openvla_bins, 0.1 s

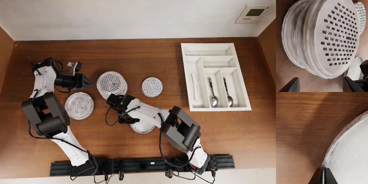R -44 147 910, 0 38 92, 100 -5 2, 3. L -247 -41 873, 72 10 69, 70 -17 -70, 42. Camera 931, 2 -36 -93

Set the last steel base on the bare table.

128 129 129 128 128 128 0 128 128 128 128 128 128 115
